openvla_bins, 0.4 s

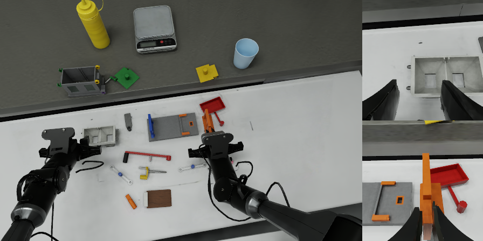R 92 42 742, -12 -60 79, 99 -13 6, 8. L -308 62 711, -9 -33 94, 100 -4 9, 40. Camera 794, 0 -38 -92

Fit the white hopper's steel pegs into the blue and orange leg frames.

128 128 128 128 127 129 0 122 130 134 115 135 114 103
